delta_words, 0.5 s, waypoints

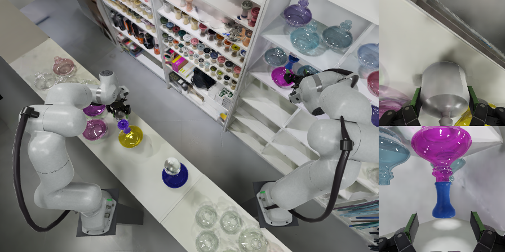R 566 1017 790, 1 38 93, -100 0 1, 88. L -449 1279 653, -3 97 -23, 99 0 -11, 76. Camera 1308, -1 91 41, 100 1 0

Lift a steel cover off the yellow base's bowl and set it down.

R right 0 tipaway 0 L up 3 away 1 tipaway 1 open 11
